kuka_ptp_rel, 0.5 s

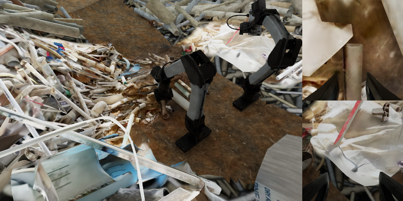R joints -33 62 75 -59 8 8, 228 -409 306, 50 -50 -71, -71 -71 0, 71. L joints -4 93 49 -36 4 24, 290 196 29, 16 -8 -98, -48 -88 0, 40. Camera -353 774 859, 57 -44 -69, -61 -79 0

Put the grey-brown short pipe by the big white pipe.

R: GRIP(72.4)
L: PTP_REL {A1 -0.01, A2 0.18, A3 0.01, A4 0.05, A5 -0.16, A6 0.03}
L: GRIP(0.0)
